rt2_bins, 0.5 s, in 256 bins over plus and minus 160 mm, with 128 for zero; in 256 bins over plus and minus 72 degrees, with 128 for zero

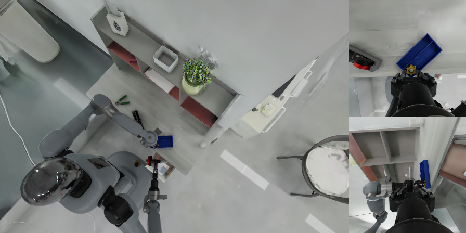R 262 -182 128, 81 58 -8, -13 4 -99, 22. L 343 -79 32, -1 0 -100, -5 -100 0, 37. Camera 288 -314 1611, 20 15 -97, 62 -79 0

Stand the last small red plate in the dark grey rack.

0 128 128 128 128 128 128 255 128 130 169 122 119 120 64
